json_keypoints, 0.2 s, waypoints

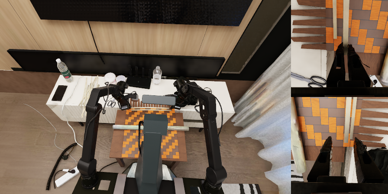R 420 -123 123, -2 38 -93, 100 5 0, 29. L 410 164 88, 4 -37 -93, -100 -10 -1, 7. Camera -147 26 1049, 56 3 -83, 6 -100 1
{"right": {"points": [422.4, -168.1, 233.8, 396.0, -124.1, 122.6, 444.7, -121.8, 122.6]}, "left": {"points": [404.8, 208.6, 198.8, 396.7, 162.6, 87.5, 423.7, 165.2, 87.7]}}

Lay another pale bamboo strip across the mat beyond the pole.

{"right": {"points": [422.3, -168.0, 233.6, 395.4, -123.9, 122.5, 445.0, -121.6, 122.5]}, "left": {"points": [409.4, 197.1, 197.0, 402.4, 151.6, 85.7, 422.3, 152.8, 85.7]}}
